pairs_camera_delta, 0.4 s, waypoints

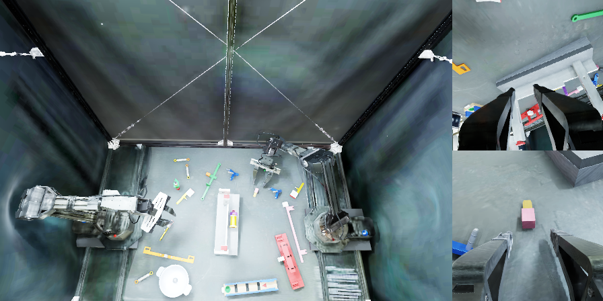R 160 164 1292, -36 93 2, -92 -35 15, 39. L -219 276 1060, 43 40 81, 43 -88 21, 18. Camera 1244, 2 -45 -89

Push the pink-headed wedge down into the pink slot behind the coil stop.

R: position x=-5 y=+19 z=-2 rotation rx=-0.4 ry=+0.0 rz=-0.6 grip=-1 | L: position x=+0 y=+0 z=+0 rotation rx=+0.0 ry=+0.1 rz=+0.0 grip=+1
